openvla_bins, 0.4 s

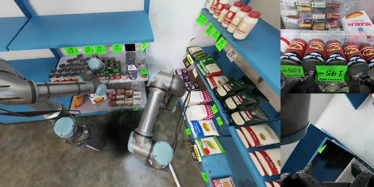R 81 -117 934, -15 -93 -35, 50 -37 78, 87. L -309 -209 1050, -7 -6 100, -99 9 -6, 62. Camera 1453, 0 -55 -84

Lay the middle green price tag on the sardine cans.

128 128 128 128 128 128 255 128 128 128 128 128 128 222
